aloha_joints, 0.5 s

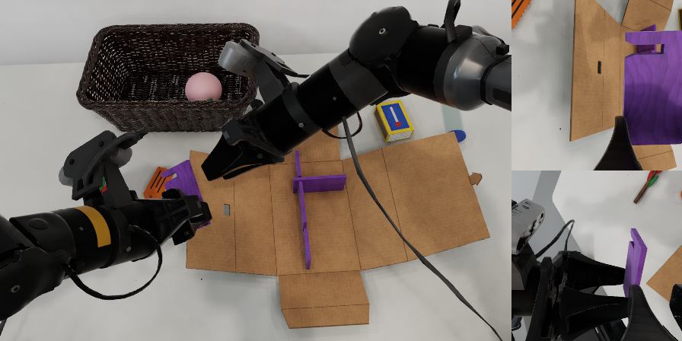R joints 35 108 -75 62 60 -33, 261 68 199, -21 78 -60, 46 -46 -76, 26. L joints -39 62 -29 -1 22 -51, 212 113 167, 46 -46 -76, 7 -84 54, 43. Camera 6 11 625, 50 4 -86, -1 -100 -5
[-0.687, 1.088, -0.511, -0.021, 0.377, -0.899, 0.43, 0.603, 1.889, -1.313, 1.079, 1.049, -0.583, 0.26]

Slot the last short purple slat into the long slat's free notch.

[-0.686, 1.090, -0.518, -0.022, 0.375, -0.907, 0.37, 0.597, 1.889, -1.311, 1.100, 1.055, -0.594, 0.26]
